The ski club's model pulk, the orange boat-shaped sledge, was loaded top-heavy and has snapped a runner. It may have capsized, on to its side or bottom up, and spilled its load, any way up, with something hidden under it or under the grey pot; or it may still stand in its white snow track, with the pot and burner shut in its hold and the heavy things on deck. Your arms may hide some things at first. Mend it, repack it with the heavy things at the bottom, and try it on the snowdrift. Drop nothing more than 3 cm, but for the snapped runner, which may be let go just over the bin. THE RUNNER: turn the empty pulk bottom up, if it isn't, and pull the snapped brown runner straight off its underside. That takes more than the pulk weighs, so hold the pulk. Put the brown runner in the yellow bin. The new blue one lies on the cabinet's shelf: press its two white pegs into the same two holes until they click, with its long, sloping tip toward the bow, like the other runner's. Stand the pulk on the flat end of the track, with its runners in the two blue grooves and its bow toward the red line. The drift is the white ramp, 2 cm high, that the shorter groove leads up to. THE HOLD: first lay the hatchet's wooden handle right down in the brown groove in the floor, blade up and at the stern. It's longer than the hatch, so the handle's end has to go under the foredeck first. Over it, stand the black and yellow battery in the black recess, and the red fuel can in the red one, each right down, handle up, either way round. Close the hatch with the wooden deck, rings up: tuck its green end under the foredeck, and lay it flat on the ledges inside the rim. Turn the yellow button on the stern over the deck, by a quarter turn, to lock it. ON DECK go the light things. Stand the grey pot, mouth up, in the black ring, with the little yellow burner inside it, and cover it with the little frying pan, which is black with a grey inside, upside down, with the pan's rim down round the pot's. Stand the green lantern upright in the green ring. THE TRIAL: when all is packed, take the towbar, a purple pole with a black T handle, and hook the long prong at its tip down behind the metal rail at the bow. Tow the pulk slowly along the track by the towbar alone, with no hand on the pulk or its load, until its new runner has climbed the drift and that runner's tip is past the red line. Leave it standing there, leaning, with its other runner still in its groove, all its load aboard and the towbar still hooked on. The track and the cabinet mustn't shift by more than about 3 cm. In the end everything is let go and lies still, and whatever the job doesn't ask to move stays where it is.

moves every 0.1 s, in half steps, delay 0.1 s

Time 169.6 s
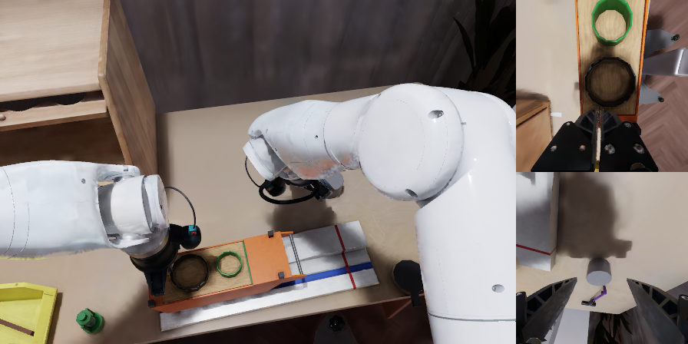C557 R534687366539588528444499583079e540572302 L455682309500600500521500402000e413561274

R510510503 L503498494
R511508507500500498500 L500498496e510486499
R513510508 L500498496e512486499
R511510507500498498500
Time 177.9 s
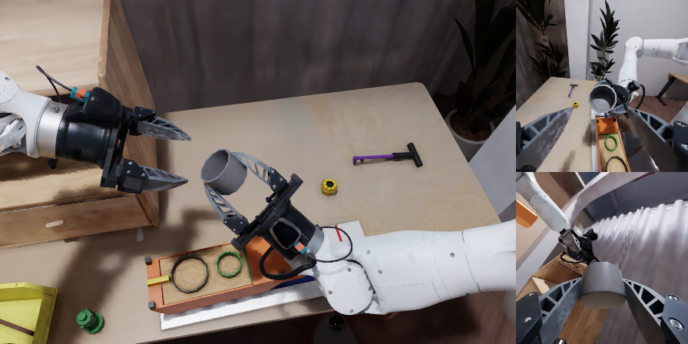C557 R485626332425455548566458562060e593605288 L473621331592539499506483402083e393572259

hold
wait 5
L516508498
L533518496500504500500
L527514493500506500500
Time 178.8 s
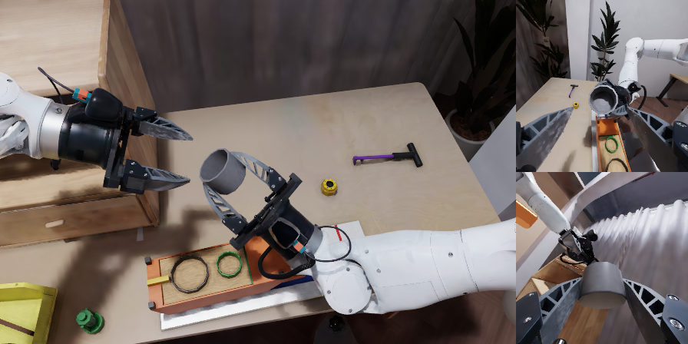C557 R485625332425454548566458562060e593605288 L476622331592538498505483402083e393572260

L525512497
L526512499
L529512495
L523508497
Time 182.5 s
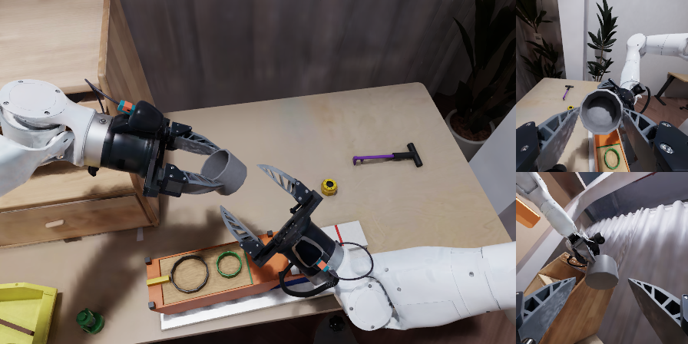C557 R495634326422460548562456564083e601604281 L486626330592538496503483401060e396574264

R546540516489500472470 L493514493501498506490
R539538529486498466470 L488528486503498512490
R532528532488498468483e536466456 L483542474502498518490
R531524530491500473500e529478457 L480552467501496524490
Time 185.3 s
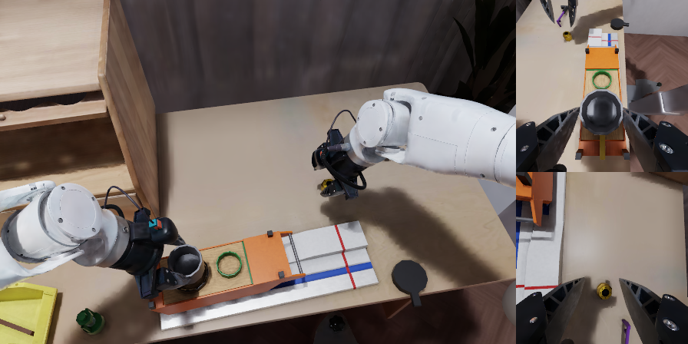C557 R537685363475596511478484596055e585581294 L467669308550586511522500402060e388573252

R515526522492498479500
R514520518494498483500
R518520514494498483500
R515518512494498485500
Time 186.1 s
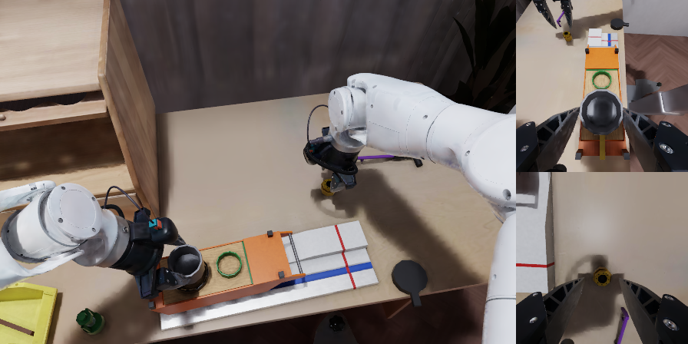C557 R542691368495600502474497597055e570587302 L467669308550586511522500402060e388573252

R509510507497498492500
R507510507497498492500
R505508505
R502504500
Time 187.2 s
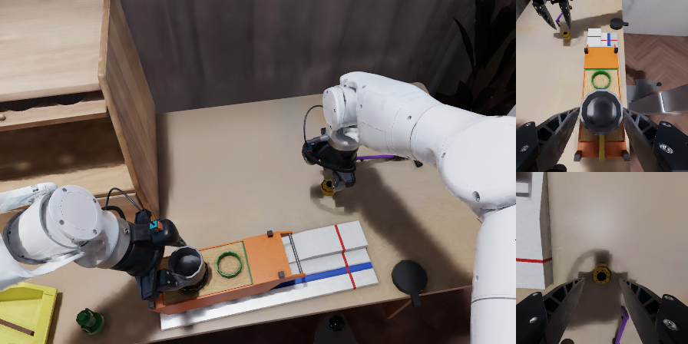C557 R544693369500600500473500596055e566589303 L467670308550586511521500402060e388574252

L498516502
L498514498
L498514500
L498516502
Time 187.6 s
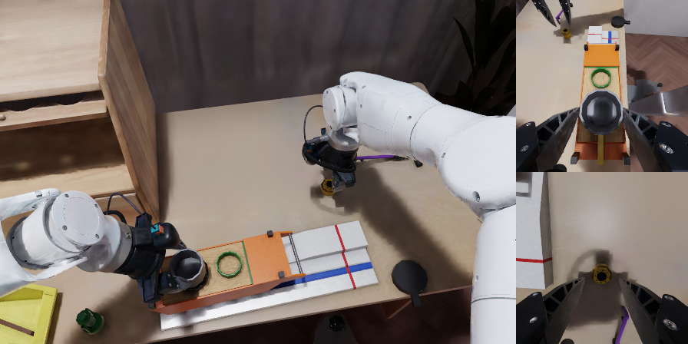C557 R544693369500600500473500596055e566589303 L467673308550586511523500403060e388575253

L496516502
L496516502
L498516502
L498514502
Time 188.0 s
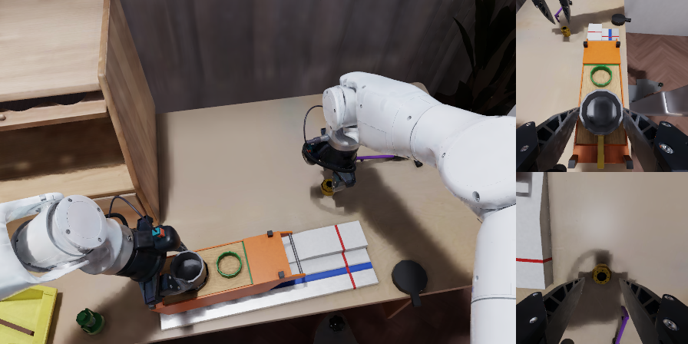C557 R544693369500600500473500596055e566589303 L467675308550586511523500403060e388576254

L498512502
L498514502
L498514502
L496514502
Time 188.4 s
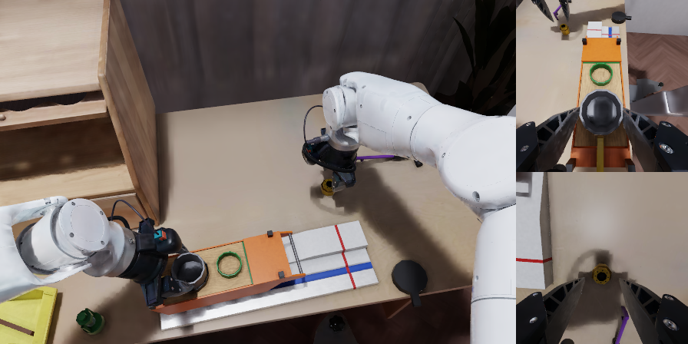C557 R544693369500600500473500596055e566589303 L467677308550586511523500403060e389576255

L500500500
L500500500500500500490
hold
hold
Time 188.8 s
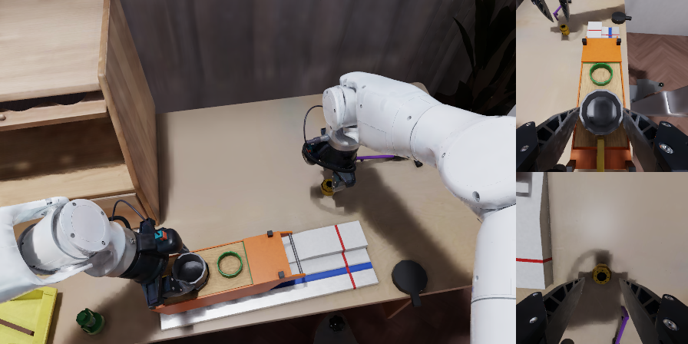C557 R544693369500600500473500596055e566589303 L468677308550586511522500403060e389577255

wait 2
R500508500500508500500 L498502502500500500514
R500516498500514500500 L498502502500500500511
R500534496498516500500 L500500500500500500508
R500546496498514500500 L500500500
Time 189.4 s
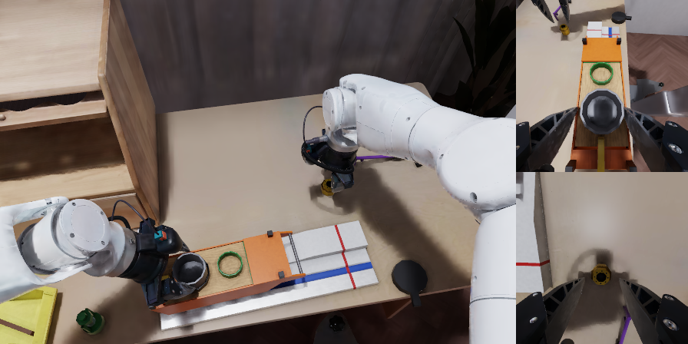C557 R544697369500600500482500598055e566591303 L467677308550586511522500403070e388576254

R500538496500508500500 L496490500
R500526496 L490482497
R498512500500502500460 L484468498
R498506498498502500460 L484464496
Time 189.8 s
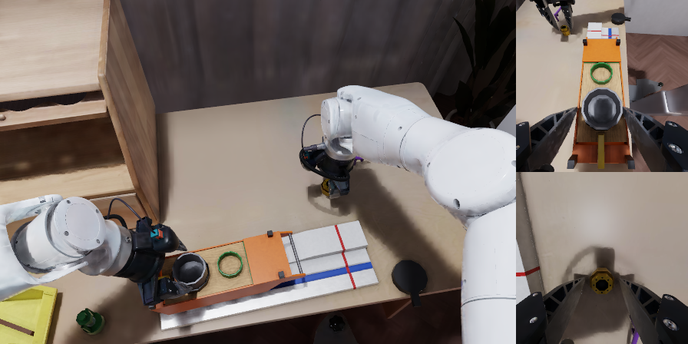C557 R544701369500600500483500599040e564594304 L465674307550586511522499403070e387576252

R498502498498502500460 L488464499
R500502498500500500463 L490472497
R500502498500500502463 L494480499
R500502498500502502463 L496482500
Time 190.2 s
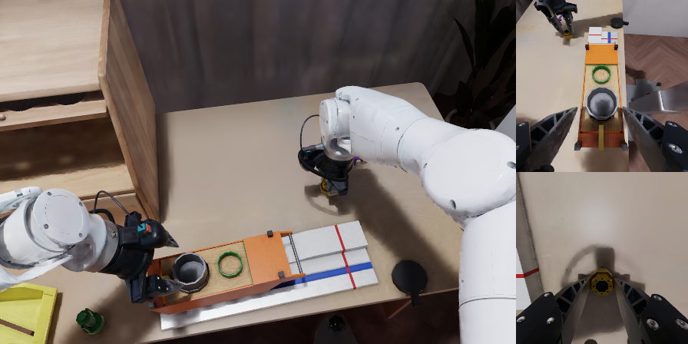C557 R544701369500600500483500599038e564595304 L463669307550586511522500403070e386574248

L496482500
L498484500
L498484500
L498484498
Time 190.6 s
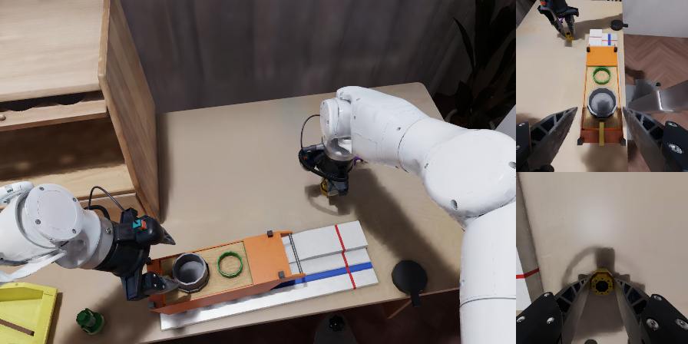C557 R544701369500600500484500599038e564595304 L462665307550586511522500403070e385574246

L498486500e493508489
L500492500e495508493
L504496498
L502500498
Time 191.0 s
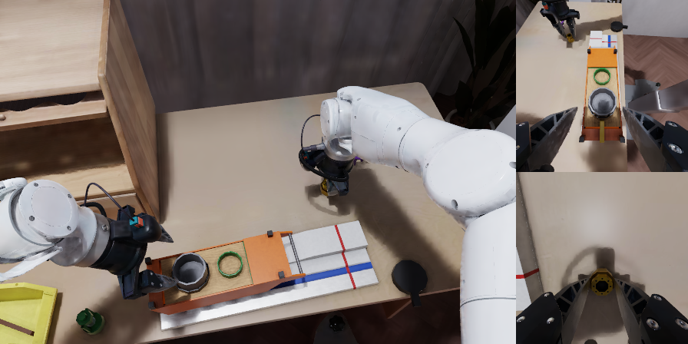C557 R544701369500600500484500599038e565595304 L462664307550586511522500403070e384574245

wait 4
R500490498 L491504495500502504492
R498480498498498500490 L479510491499502508492
R485458488500492498490 L473512491499502510500
R470442482502486498490 L473510489499504508500
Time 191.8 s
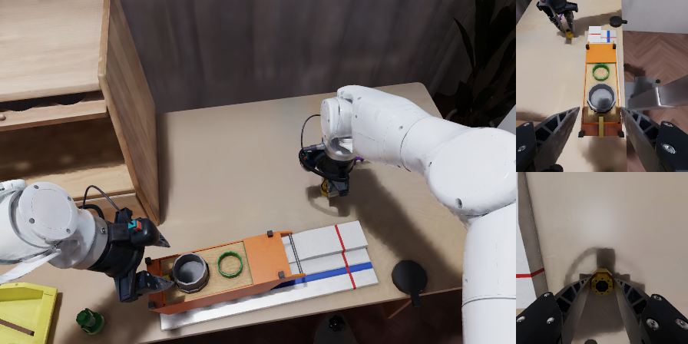C557 R543698367500600499482501598038e566592303 L459666306546588510521500402062e384574244

R477456489502488500490 L483506494
R474466485502486500490 L483506494499502506500
R463462471500482500490 L475510493499502510500
R450454468500478500490 L471512490499504510500
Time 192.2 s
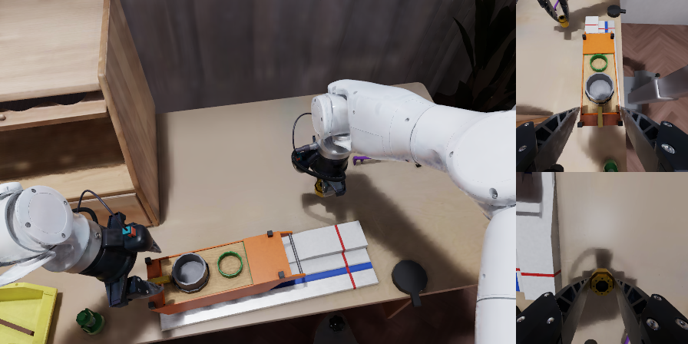C557 R536691362500600499471501596038e568584302 L454668304542590509519501402062e384574243

R470468482502486500490 L483506492499502506500
R468472478502484500490e509482495 L483506494499502506500
R457468469502478500490 L475510491499504508500
R444462463500476502490 L469512490499504510500e494510487
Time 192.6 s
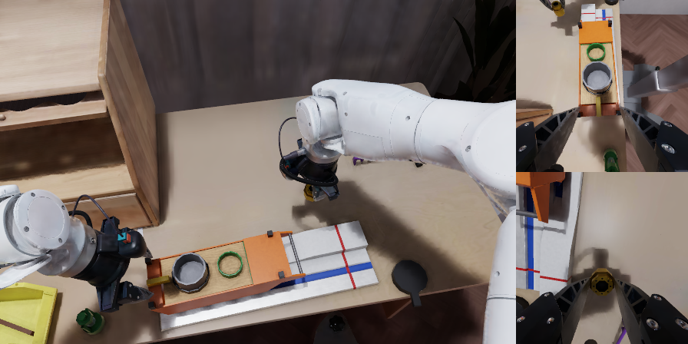C557 R527685354500600499457501590038e568579301 L449670302536593507515501401062e383574241

R462472477500484500490 L479508493501502506500e493510489
R460474477502482500490 L481508492499502506500
R452472468502478500490 L473512489499504510500
R440466460502474500490 L471512490499504510500
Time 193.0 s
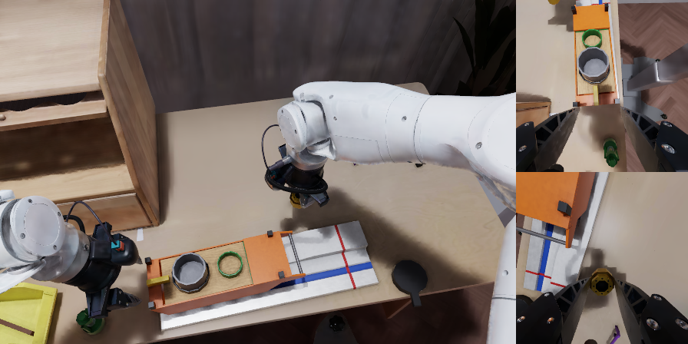C557 R520681349500600499447501585038e568575301 L445672300532595506513502401062e383574240

R459474475502480500490 L481508492499502506500
R459476475500482500490e494490499 L479508493499502506500
R452474466500478500490 L473510491499504510500
R441472459502474500490 L471512490499504510500
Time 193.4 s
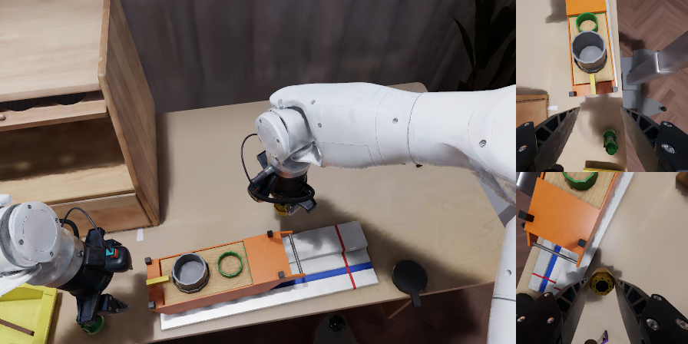C557 R510676342500600499435501576038e566572300 L440674299526596504511501401062e383574239

R461478473502480498490 L481508494499502506500e495508491
R459478473502480500490 L479508491499502506500e495510491
R452478466500476500490 L475512489499502510500
R441474459500474500490 L471512488499504510500
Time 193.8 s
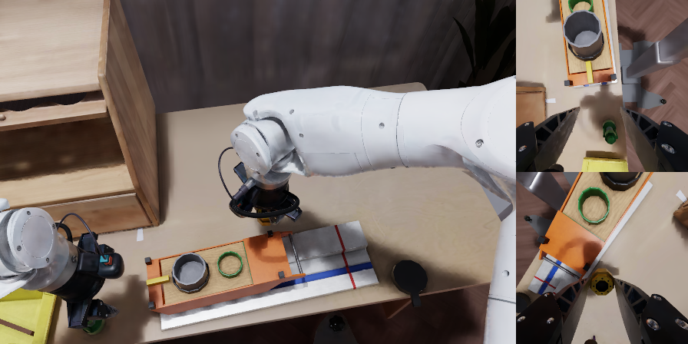C557 R501673334500600499424501565038e562569300 L435676297521598503509502400062e382575238

R459480475502482500490 L481508492499504506500
R461480473502480500490e486496500 L479508491499502506500
R452478466502476500490e480496502 L473510491499504510500
R439478454500474500490 L471512488499504510500
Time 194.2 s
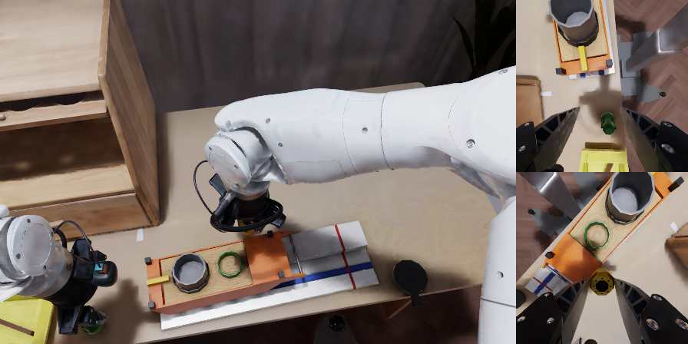C557 R492669328499600499416500554038e558567300 L430678295515599502506501400062e382575237

R461486471500482498490 L481508492499502508500
R461486473502480500490 L481508492499502506500
R452486466502476500490 L475508493499504508500
R441482457502474500490 L473510491499502510500
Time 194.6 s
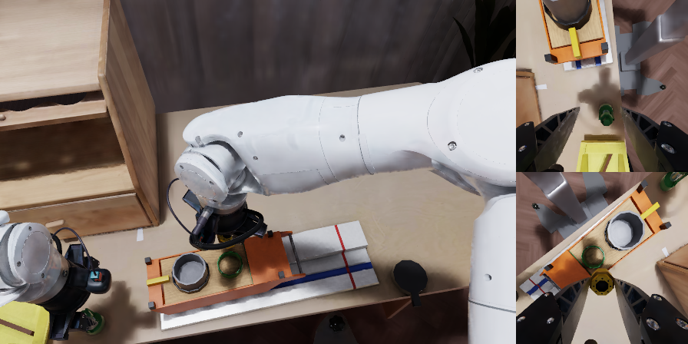C557 R483667320500600499409500541038e552566300 L425680293510600501504501400062e382575236

R461488473502482500490 L481506494499502506500
R466490478502484500490e480504502 L487506494500502504500e497508494
R466492478500484498490 L486504496500502504500
R465494474500484500490 L491504495500502504500
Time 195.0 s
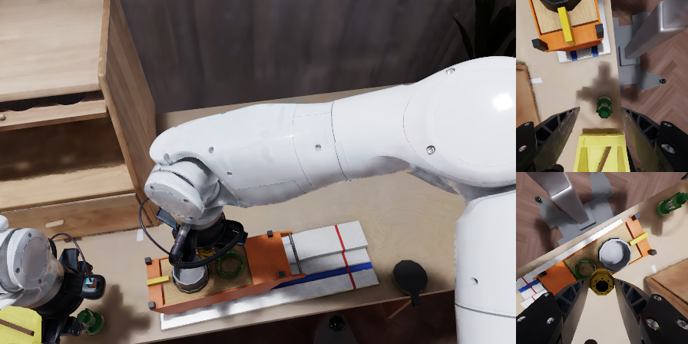C557 R475665314500600499404501529038e547566300 L422682292506600501502501400062e382575236

R472496480502486500490 L490504497
R478496485500490500490 L492504497500500504500
R483496490500492500490 L492502499
R487498492500494500490 L492504497
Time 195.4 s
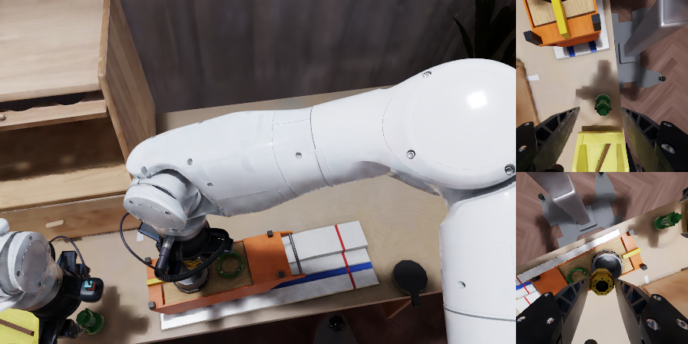C557 R471665310500600499402500522038e543566300 L420683291503600501501501400062e381576235

R487498492502494500490 L489504495500502504500
R487496492502494500490 L486504496
R485496492500492500490 L488504497500502504500
R485496492500492500490 L488504497
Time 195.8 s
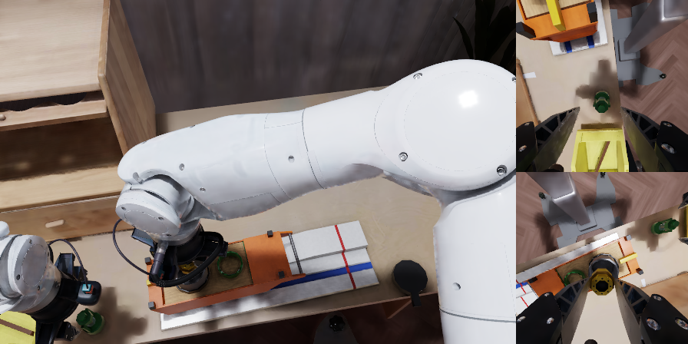C557 R468664308500600498402500518038e541567300 L418684290501600500500500400062e381576235

R492498497 L492502497
L496500500
hold
hold
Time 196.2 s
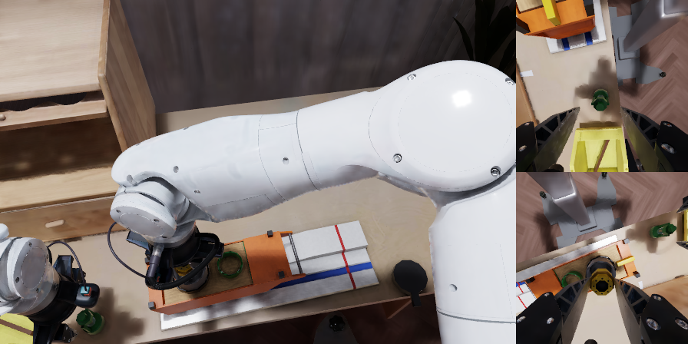C557 R468664308500600499401500517038e540567300 L418684290501600500500500400062e381576235

R500504502
R500510504502500498490
R500510504
R500510504502500500490
R499514506
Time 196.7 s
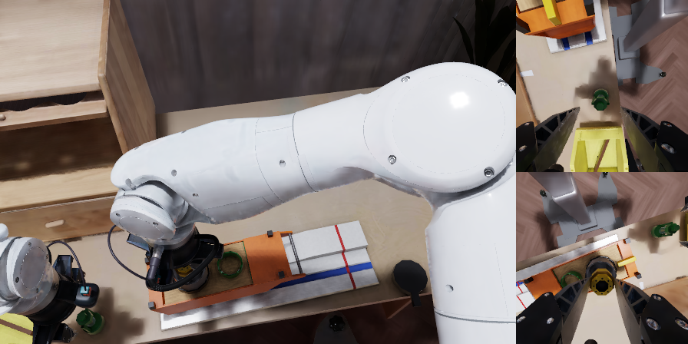C557 R467666309500600500401500517038e540567300 L417684290501600500500500400062e381576235

R502512504
R502512504502500500490
R501512506
R502512502502500500490
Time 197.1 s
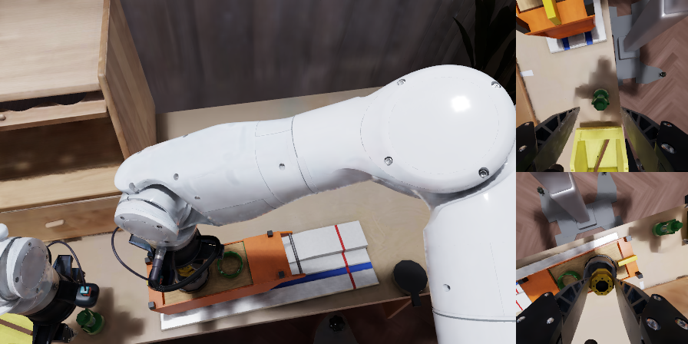C557 R468669309500600501401499516038e539569301 L417684290501600500500500400062e381576235

R500512502
R500514500
R502512502
R500512502
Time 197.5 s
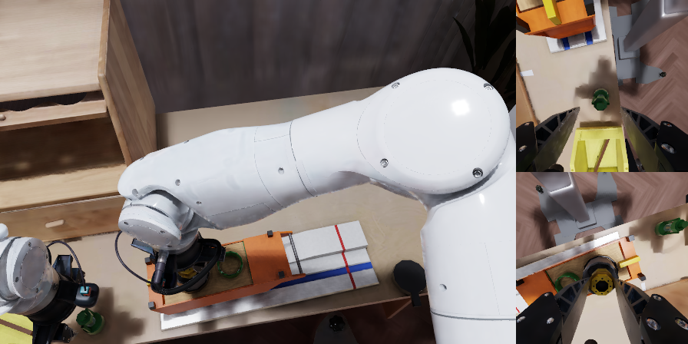C557 R468671309500600501401499516038e539570301 L417684290501600500500500400062e381576235

R500514502
R500512502
R500510504
R500512504
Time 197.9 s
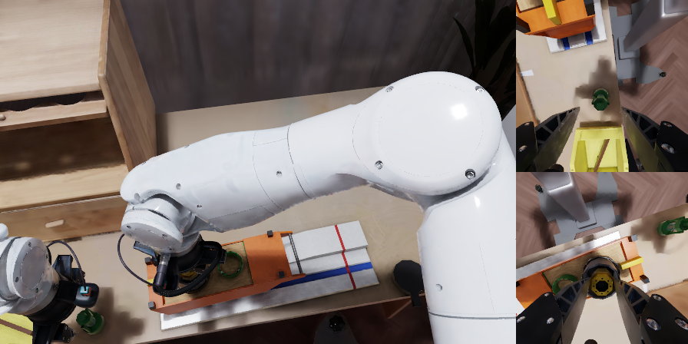C557 R468673309499600501401499516038e539571301 L417684290501600500500500400062e381576235

R500512502
R500512502
R500514502
R500512502
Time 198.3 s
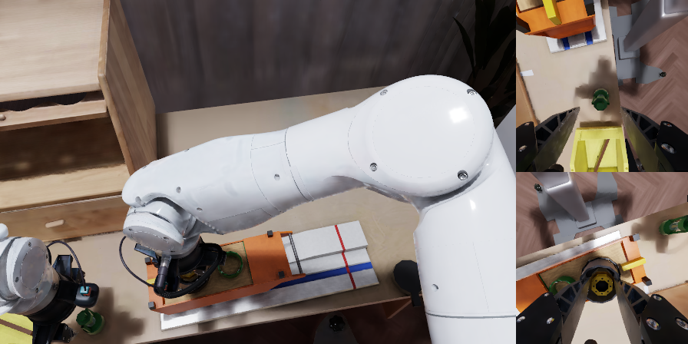C557 R468676309499600501401499516038e538572302 L417684290501600500500500400062e381576235

R500510502
R500512502
R500508502
hold
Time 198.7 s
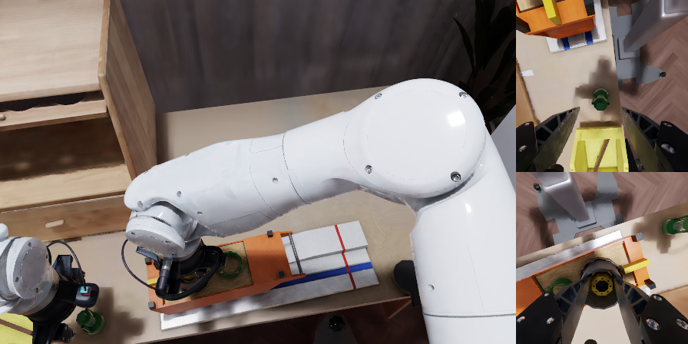C557 R468678309500600501401499516038e537573302 L417684290501600500500500400062e381576235

hold
hold
R500500502502500500514
hold
hold
